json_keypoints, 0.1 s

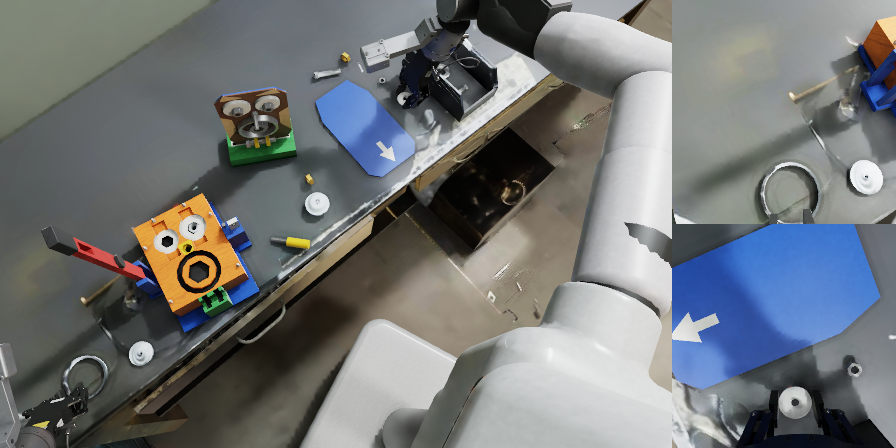R 362 -563 23, 17 19 -97, 70 -71 -1, 31. L 575 225 68, 35 -35 -87, -71 -71 0, 24. Camera 193 22 965, 16 -28 -95, -87 -49 0
{"right": {"points": [340.8, -585.2, 139.1, 343.6, -544.8, 23.3, 379.4, -580.9, 22.7]}, "left": {"points": [532.7, 266.8, 171.8, 559.6, 209.1, 67.8, 590.7, 240.0, 67.8]}}

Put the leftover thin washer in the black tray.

{"right": {"points": [336.0, -593.1, 189.5, 347.5, -562.3, 73.7, 361.8, -576.3, 73.1]}, "left": {"points": [532.5, 266.4, 171.9, 559.7, 209.2, 67.7, 590.2, 239.6, 67.8]}}
